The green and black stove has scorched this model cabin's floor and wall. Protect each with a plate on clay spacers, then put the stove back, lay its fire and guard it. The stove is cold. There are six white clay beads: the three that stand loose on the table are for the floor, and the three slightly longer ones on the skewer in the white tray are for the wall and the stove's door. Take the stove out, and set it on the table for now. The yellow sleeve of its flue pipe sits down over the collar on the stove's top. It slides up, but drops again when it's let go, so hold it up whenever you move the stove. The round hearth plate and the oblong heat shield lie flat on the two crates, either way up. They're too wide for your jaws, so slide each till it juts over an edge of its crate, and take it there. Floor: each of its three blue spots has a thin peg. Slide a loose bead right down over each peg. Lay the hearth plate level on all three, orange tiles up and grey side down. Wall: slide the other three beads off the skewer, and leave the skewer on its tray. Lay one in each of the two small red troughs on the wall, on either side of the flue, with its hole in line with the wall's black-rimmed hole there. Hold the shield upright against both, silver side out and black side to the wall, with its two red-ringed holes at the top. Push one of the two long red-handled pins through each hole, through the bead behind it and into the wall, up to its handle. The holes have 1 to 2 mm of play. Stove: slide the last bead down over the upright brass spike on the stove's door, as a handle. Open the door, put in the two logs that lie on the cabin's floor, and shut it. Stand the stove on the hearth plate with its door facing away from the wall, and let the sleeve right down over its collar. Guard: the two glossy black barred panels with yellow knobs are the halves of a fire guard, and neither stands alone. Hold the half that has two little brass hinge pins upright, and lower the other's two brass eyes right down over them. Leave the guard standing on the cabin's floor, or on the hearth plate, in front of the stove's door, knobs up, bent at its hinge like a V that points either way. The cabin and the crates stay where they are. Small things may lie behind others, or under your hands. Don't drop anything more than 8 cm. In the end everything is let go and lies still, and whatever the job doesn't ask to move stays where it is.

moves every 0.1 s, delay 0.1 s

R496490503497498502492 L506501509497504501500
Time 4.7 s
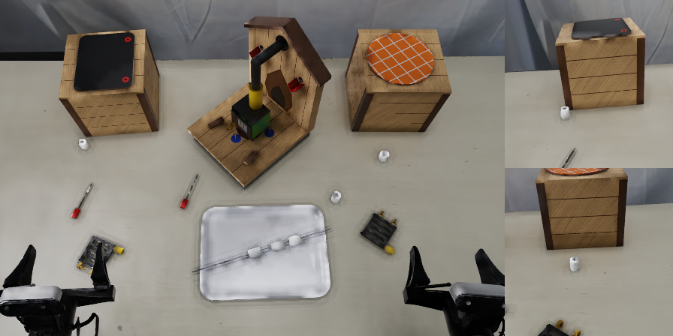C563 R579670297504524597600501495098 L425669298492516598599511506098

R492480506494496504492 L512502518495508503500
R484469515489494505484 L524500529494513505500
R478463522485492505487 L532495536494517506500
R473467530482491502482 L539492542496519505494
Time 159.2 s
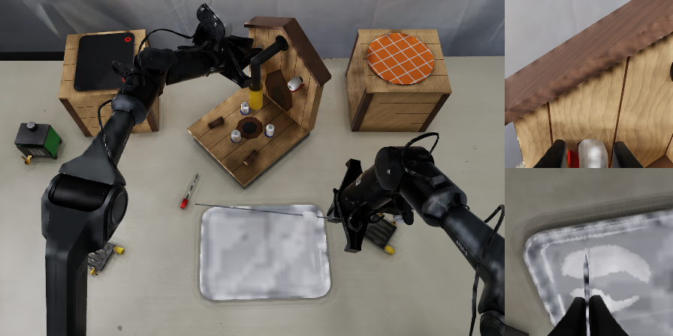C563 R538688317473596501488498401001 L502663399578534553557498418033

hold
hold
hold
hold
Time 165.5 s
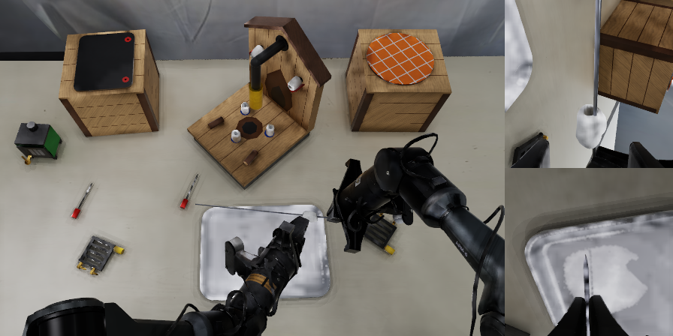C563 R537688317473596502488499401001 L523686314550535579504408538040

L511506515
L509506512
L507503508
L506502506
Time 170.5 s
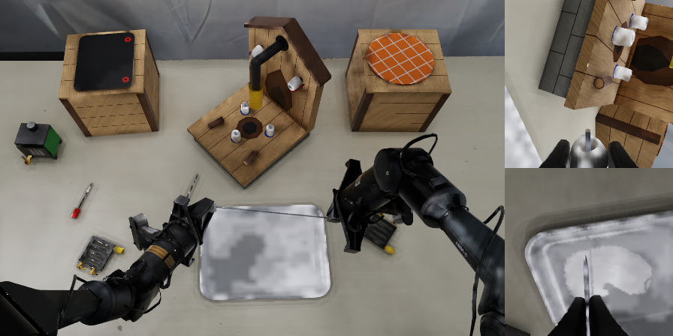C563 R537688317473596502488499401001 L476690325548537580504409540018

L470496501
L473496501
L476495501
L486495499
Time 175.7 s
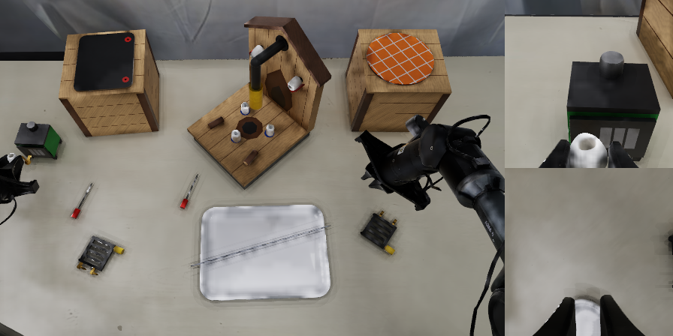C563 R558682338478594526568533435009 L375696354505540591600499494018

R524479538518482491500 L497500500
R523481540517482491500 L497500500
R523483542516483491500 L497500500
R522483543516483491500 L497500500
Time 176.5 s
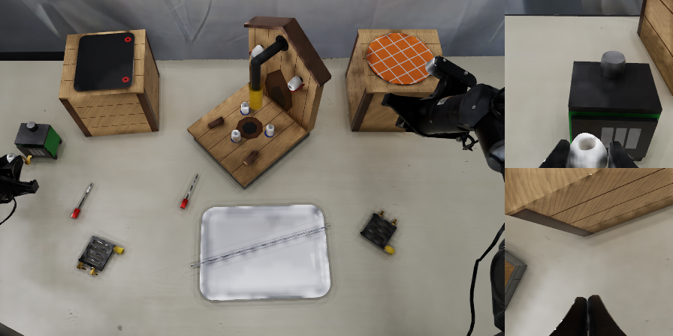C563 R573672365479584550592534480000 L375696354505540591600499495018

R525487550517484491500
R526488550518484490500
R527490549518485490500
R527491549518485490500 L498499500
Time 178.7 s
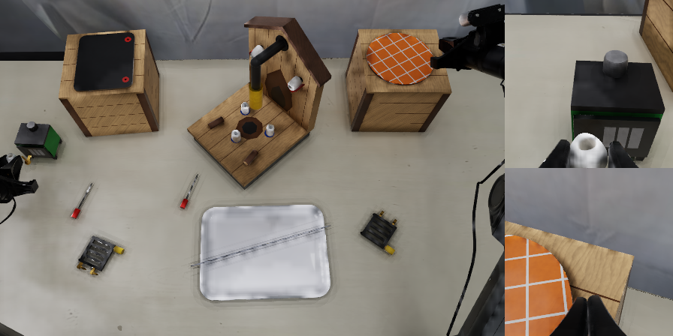C563 R598668407470554579594501535000 L374696354505541591600499495018

R500497501
R500498501
R500498501
R500498501
R501497501
R500497501
R500498501
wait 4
L501501504
L501502507
L500504509
L503506511
L504508511
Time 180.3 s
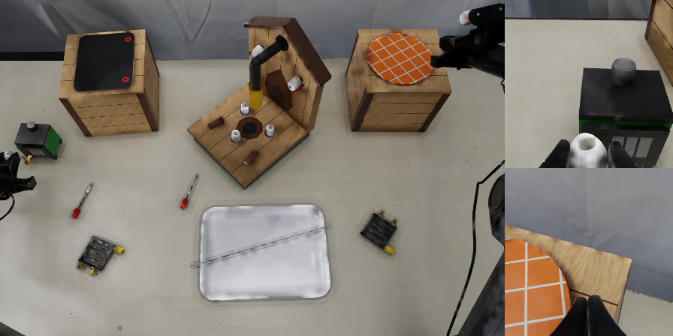C563 R599668407470553579594501535000 L373696356503540592600500496018

L504508511
L504507508
L504505504
L504505502
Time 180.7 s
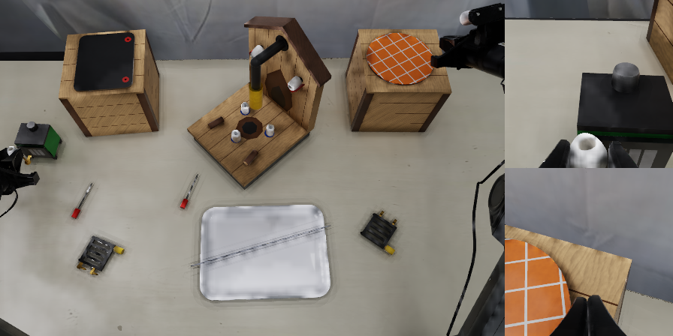C563 R599668407470553579594501535000 L373697359503540592600500497018

L503505501
L503504501
L503504501
L503504501
L504505501
L504504501
L503504501
L503504501
L503503501
L503503501
L503503501
L502503500
L502503500
L502502500
L502502500
L502502500
L502502500
L502502500
L502502500
L502502500
L501502500
hold
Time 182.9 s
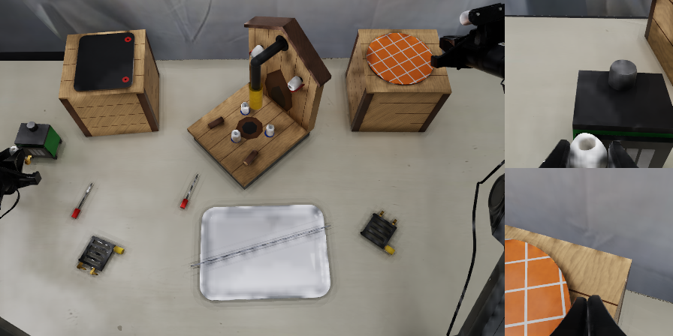C563 R599668407470553579594501535000 L374697359504541591600499496018

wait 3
L501502500
L501505500
L500506500
L500507500
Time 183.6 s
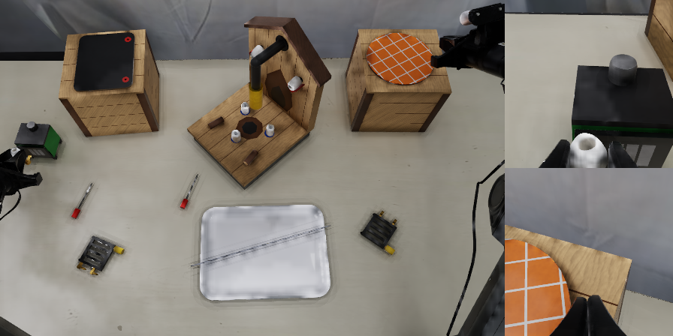C563 R599668407470553579594501535000 L374699359504541591600499496018

L501506500
L501506501
L501508501
L501509500
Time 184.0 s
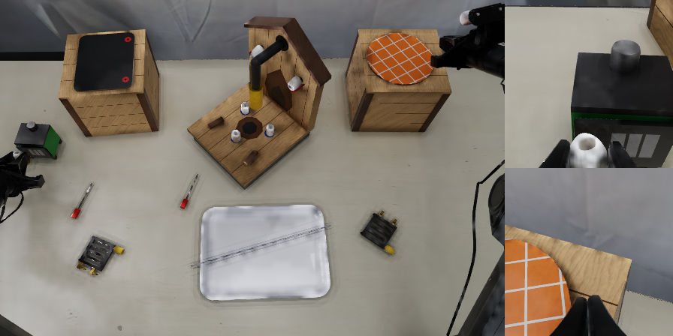C563 R599668407470553579594501535000 L374702359504542591600499496018

L501506500
hold
hold
L501498500
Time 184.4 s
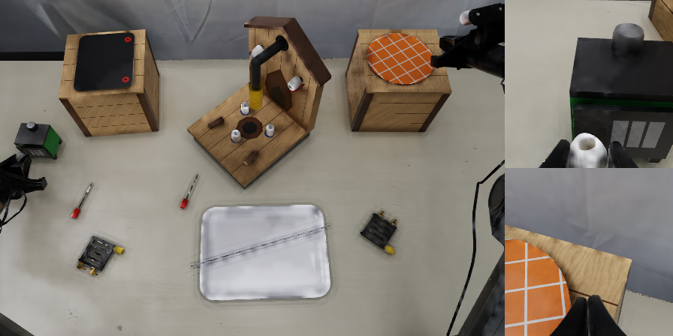C563 R599668407470553579594501535000 L374704359504542591600500496018

L501498500
L501498500
hold
hold
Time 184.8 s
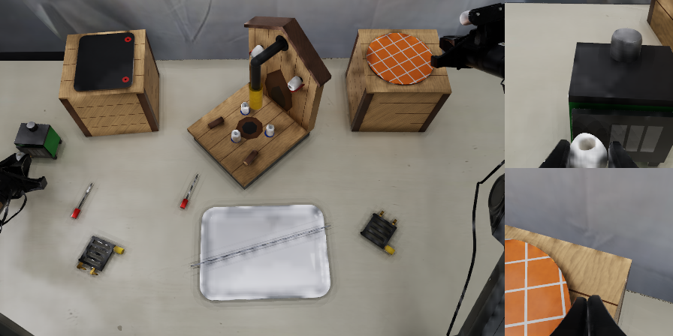C563 R599668407470553579594501535000 L374704359504541591600499496018

hold
L500503500
L500506500
L500506500
L500503500
L500503500
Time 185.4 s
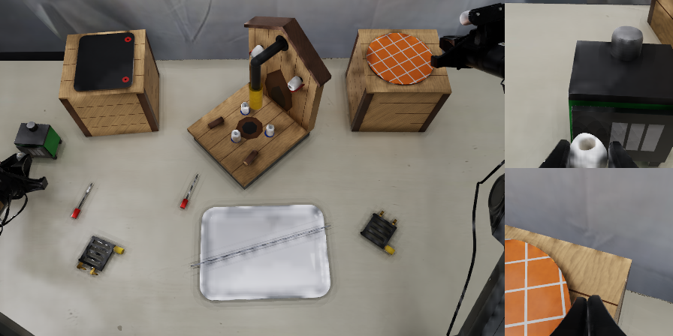C563 R599668407470553579594501535000 L374704359504540592600499496018

L500503500
L500503500
L500503500
L500503500
L500503500
L500503500
L500503500
L500503500
L500502500
L500502499
L502501495500494500500
L504499490500487500500
L507499485500482500500
L510500483499479500500
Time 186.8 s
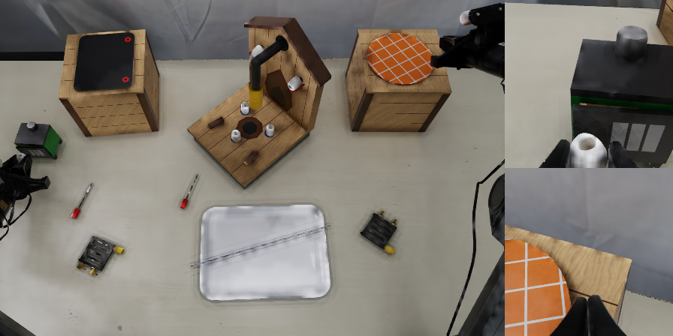C563 R599668407470553579594501535000 L375704357494539592600499507018

L512500483499479500500
L514499484500479500500
L516498486500479500500
L516496488500479500500
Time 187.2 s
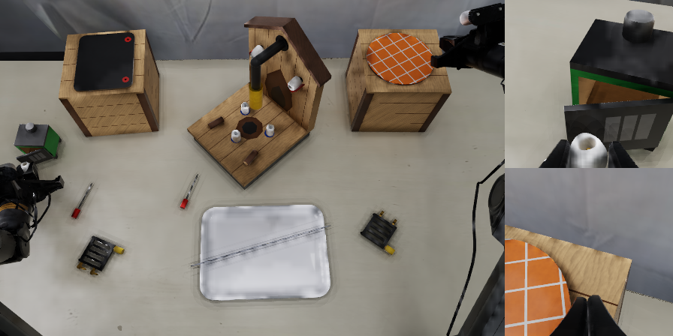C563 R599668407470553579594501535000 L379705353472541587595498532018

L516495490501479501500
L515494491501479501500
L516494493501480501500
L516494494501480500500
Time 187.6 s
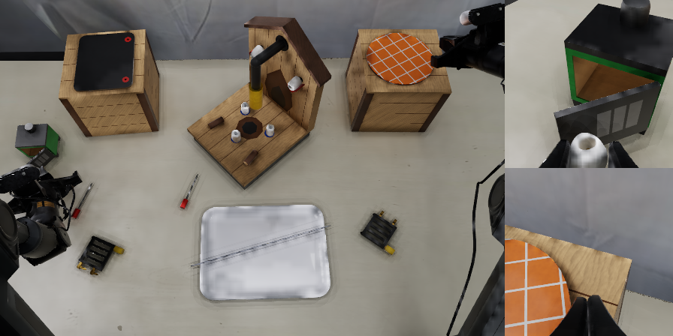C563 R599668407470553579594501535000 L385706351452541578585499553018

L516493497501479500500
L515493499502479500500
L514494501502478500500
L513497502501478500500
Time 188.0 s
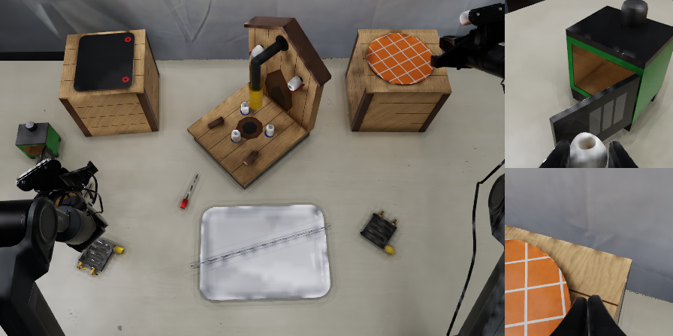C563 R599668407470553579594501535000 L391704351436540565571499571018

L512498503500479500500
L511498504500481500500
L506498502500488500500
L503498500500494500500
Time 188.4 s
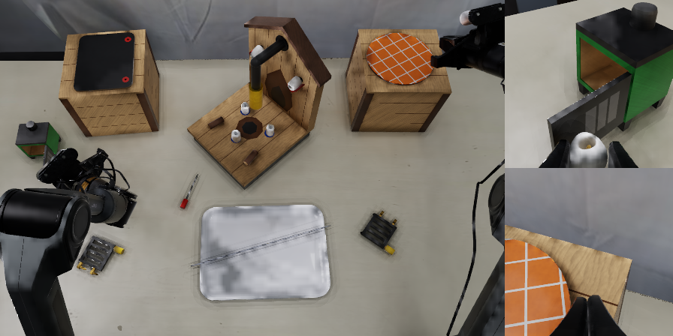C563 R599668407470553579594501535000 L394704352423539550554500584018

hold
hold
L500498500
L500498500
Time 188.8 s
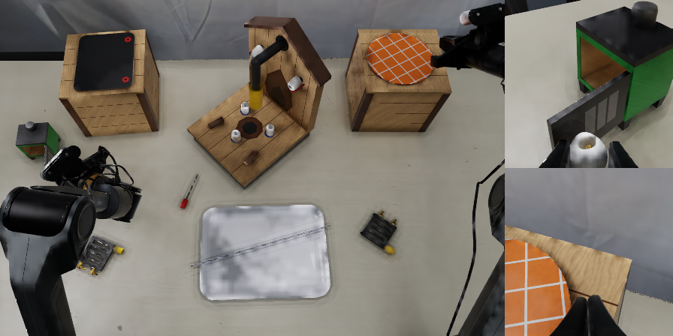C563 R599668407470553579594501535000 L395704352422540549553500585018

L500498500
L500498500
L500498500
L500498500
L500498500
L500498500
hold
L500501500
L500504501
L500504500500500500514
L500504500500500500506
L500503500
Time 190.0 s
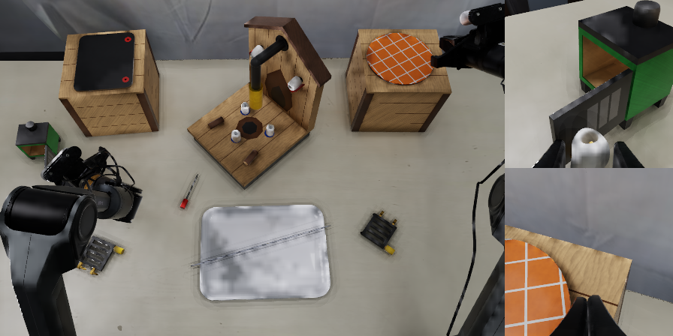C563 R599668407470553579594501535000 L395705352422539548553501585027

hold
hold
hold
hold
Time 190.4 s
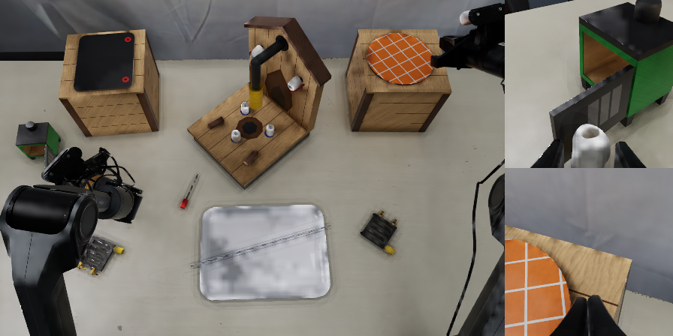C563 R599668407470553579594501535000 L395705352422539548553500585025

L506494497
L513488493
L513480487499502501500
L509473482499503503500
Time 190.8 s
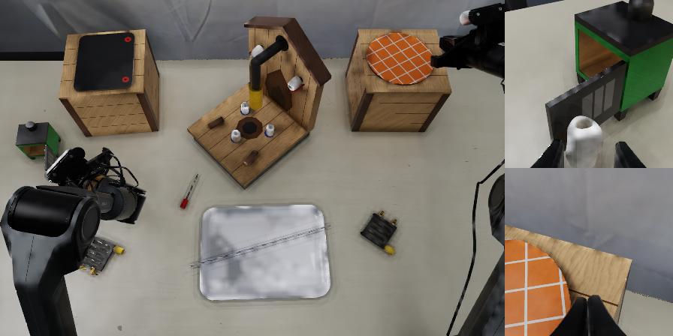C563 R599668407470553579594501535000 L398704351423540549553499585025

L495466475499509506495
L484462471498515508495
L484469474498521506493
L488478478498524503495
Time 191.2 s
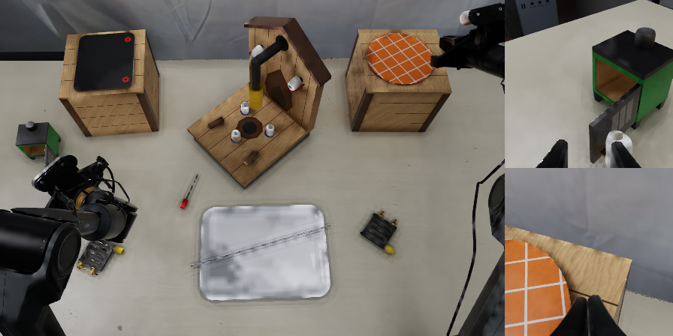C563 R599668407470553579594501535000 L395692341427536558564505577018

L499492484497525497493
L507501487496525494495
L513509491494525491495
L516513492493524490500
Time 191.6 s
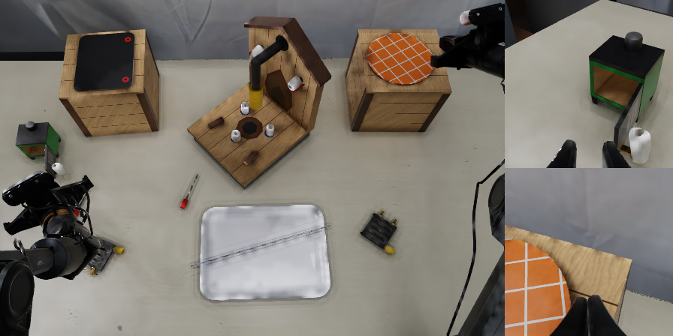C563 R599668407470553579594501535000 L395691337447542574582504557010

L515516494491523490500
L513518495489522490500
L502517499487521492495
L492515503486521494495
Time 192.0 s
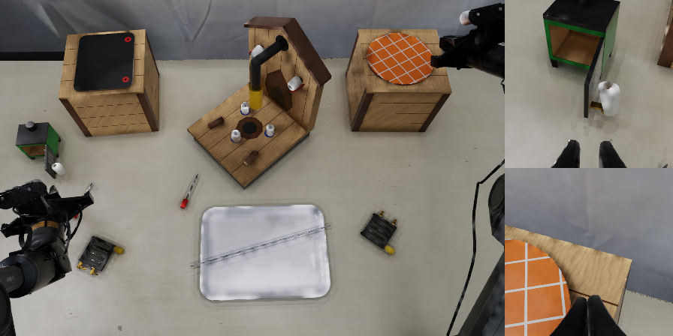C563 R599668407470553579594501535000 L398698335472556578593497535003

L475505516489521500500
L462500524490522504500
L465495530494524505500
L472492531497525505500
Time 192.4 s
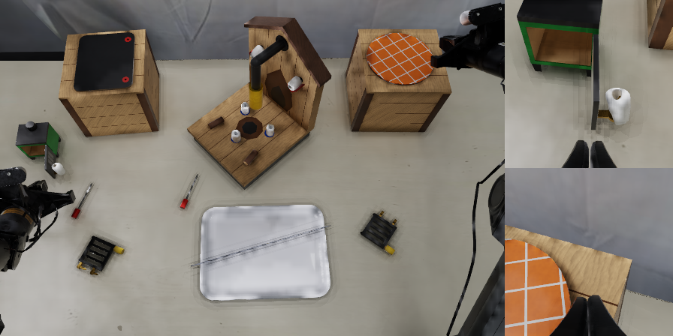C563 R599668407470553579594501535000 L388698343491563577599500511000

L487494527498525502500
L500496523498525499500
L506509514498518498500
L505520507499510499500
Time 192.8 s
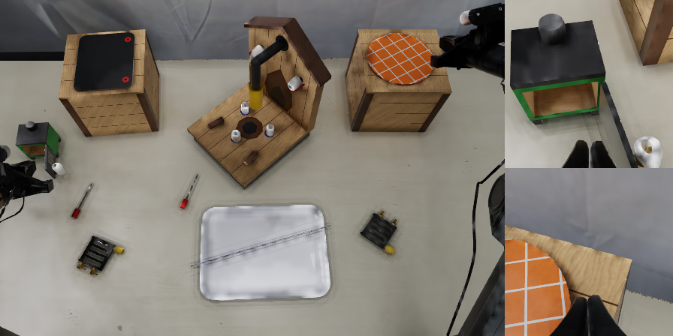C563 R599668407470553579594501535000 L386697352512564576599500485000

L508519503500502500500
L511511503500497501500
L514504503500491501500
L514502501500486501500
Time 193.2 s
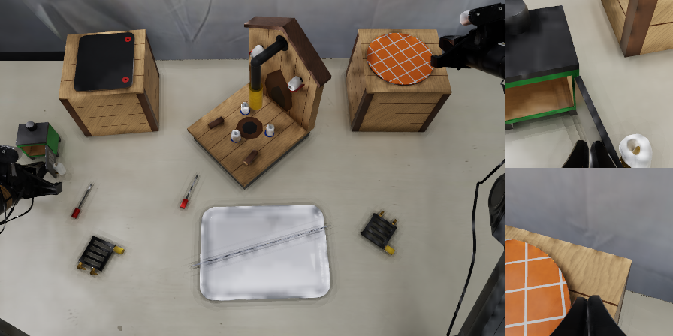C563 R599668407470553579594501535000 L390703353513564575599498485000

L507498500500489502500
L500496499501494502500
L494488493500497502500
L492481486
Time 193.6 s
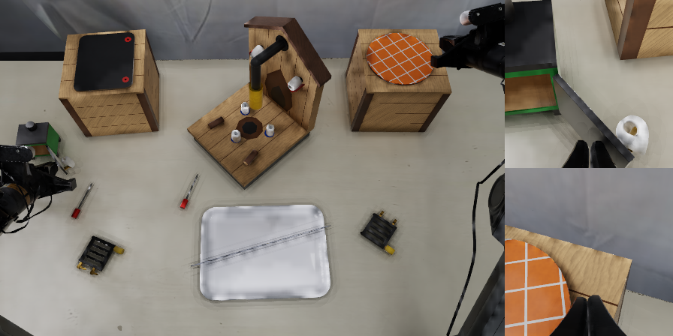C563 R599668407470553579594501535000 L393703353506564576600498493000

L499476481500500501506
L506476479500501500506
L530484485501505497508
L550491491503508495507
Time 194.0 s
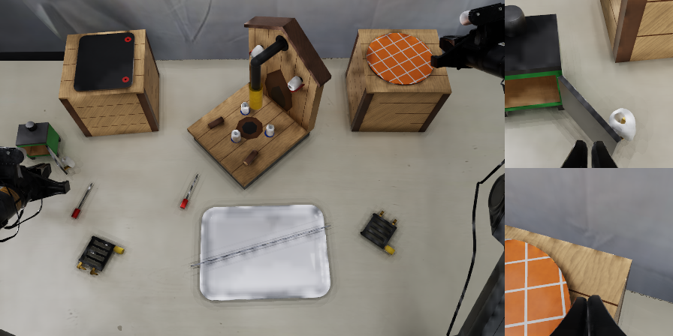C563 R599668407470553579594501535000 L394696348507564577600498493004

L566496495504511494509
L570495497505511494507
L569494498506511495510
L568493498506511495507
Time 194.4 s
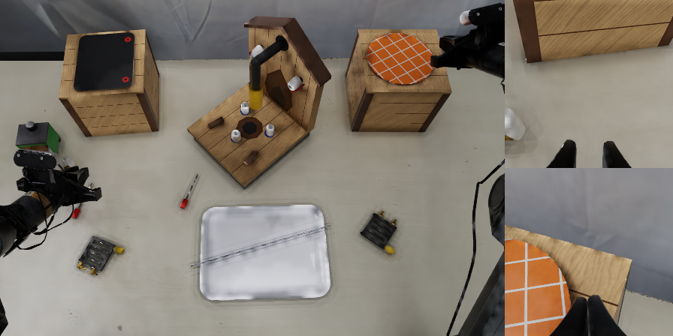C563 R599668407470553579594501535000 L418696347522561576597490479015

L568493497507512496511
L568492497507512496508
L568491498508512497511
L568491499509512497508
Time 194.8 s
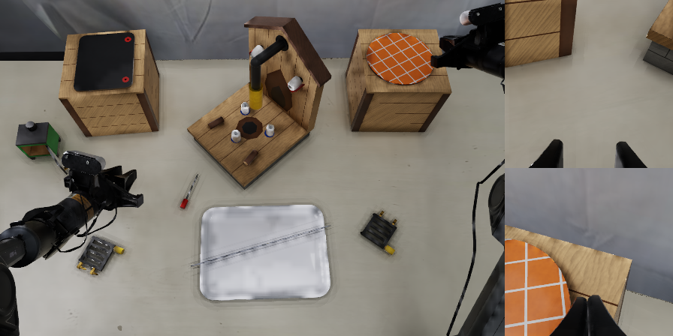C563 R599668407470553579594501535000 L442695346537555575592487464029

L567492500509512498505
L567495501509511499500
L567497501509511500500
L567497503510510501500
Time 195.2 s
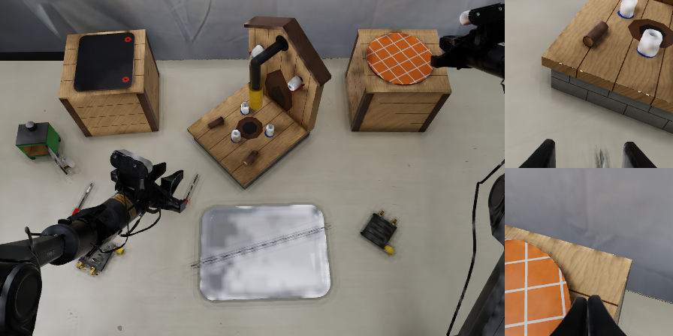C563 R599668407470553579594501535000 L465694346549548573586489450033

L564495505512509501500
L562495506512508501500
L549496505510506501500
L537496504508504501500
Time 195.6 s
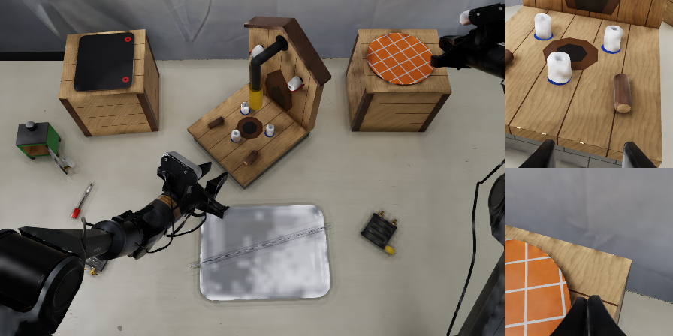C563 R599668407470553579594501535000 L487694346557541572579496439033

L519496504505502501500
L508496503504500500500
L502496503
L500496503
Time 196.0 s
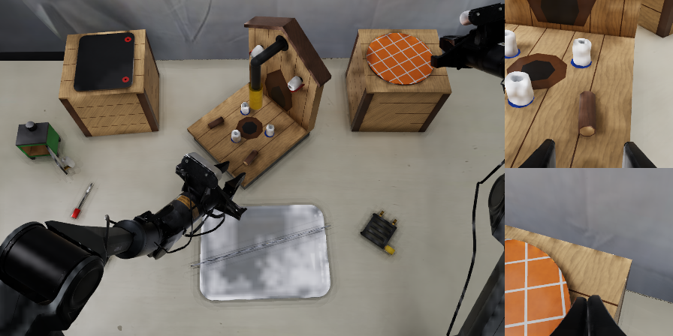C563 R599668407470553579594501535000 L491694347557539572579499438033

L500497503
L500497502
L500497502
L500497502
L500497502
L500497502
L500497502
L500497502
L500497502
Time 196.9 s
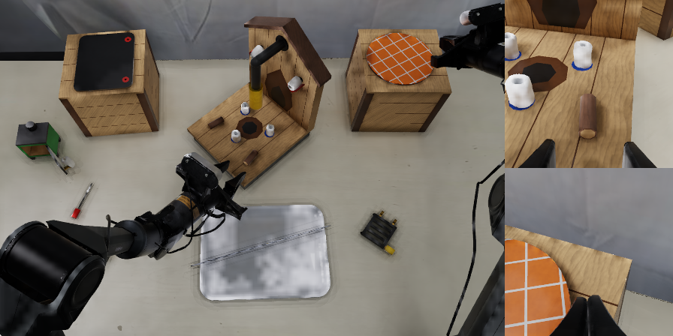C563 R599668407470553579594501535000 L491694347557538573579499438033

L500498502
L500498501
L500498501
hold
L500498501
L500498501
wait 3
L505503507
L510507513
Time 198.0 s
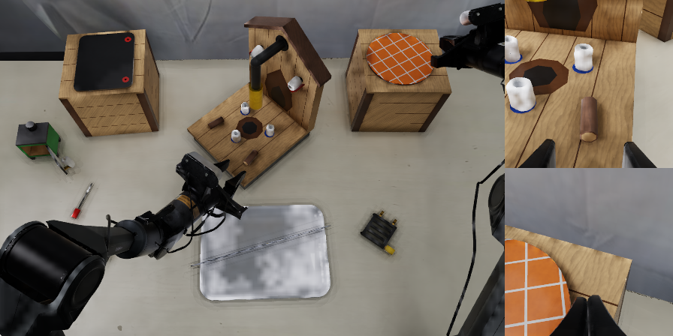C563 R599668407470553579594501535000 L492694348557537573579500438033

L514512518
L516515518
L513514514
L510512510
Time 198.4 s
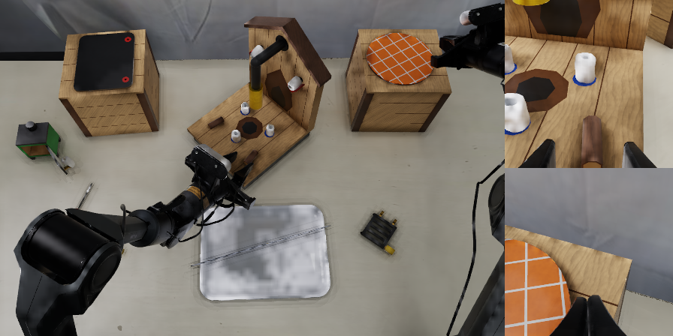C563 R599668407470553579594501535000 L496697354558536573579500438033

L507510506
L505509505
L503508502
L501507500
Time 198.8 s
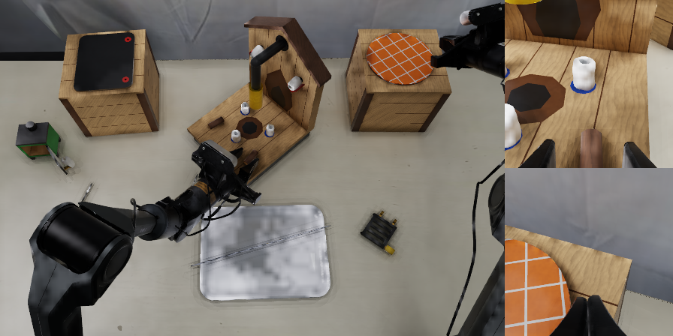C563 R599668407470553579594501535000 L498698357558535574579500438033

L500506498
L500506498
L500506498
L500506498
L500506498498499501492
L500506498498500501492
L500505498499500501485
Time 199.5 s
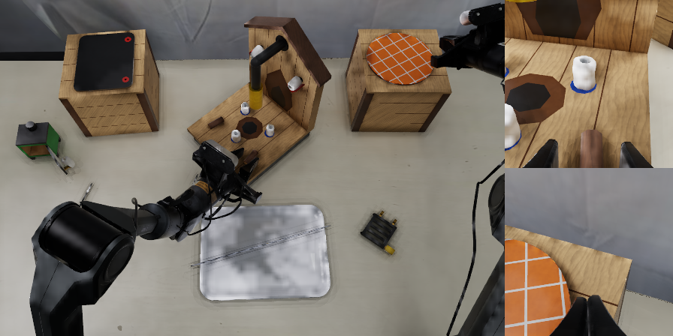C563 R599668407470553579594501535000 L498698357557536574579499439027

L500504498499500501485
L500504498499500501487
L500504498499500501490
L500504499499500501492
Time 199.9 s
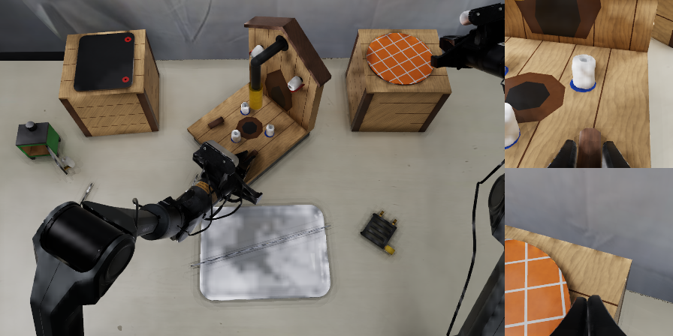C563 R599668407470553579594501535000 L499698357557535574579500439008

L499506498498500501494
L498508497497500502500
L498508498497500502500
L498508498498500502500
L495497494498500502500
L492487491497500502500
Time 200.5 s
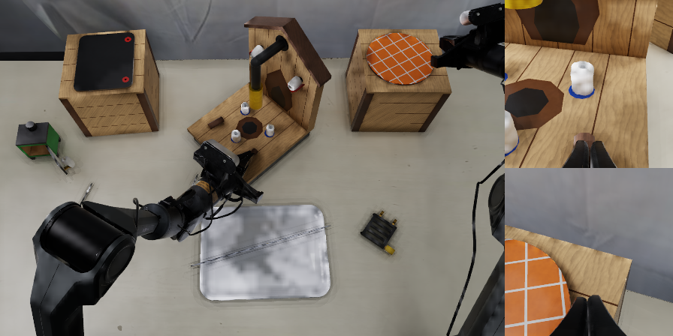C563 R599668407470553579594501535000 L499697357558535574579500439000

L480479479497500502500
L471473469
L460476461
L453480458
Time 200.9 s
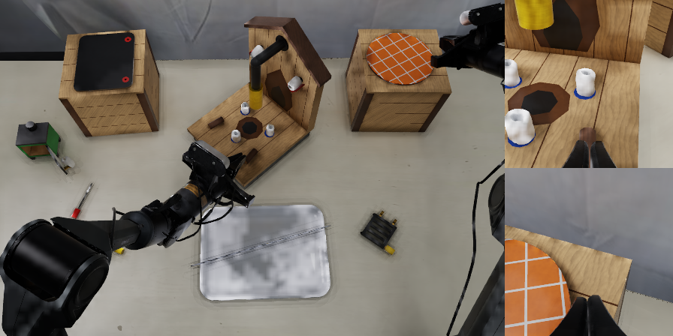C563 R599668407470553579594501535000 L491688349557536574579500439000

L447485458
L444487460500500501500
L441489466502498502500
L440490471503496502500
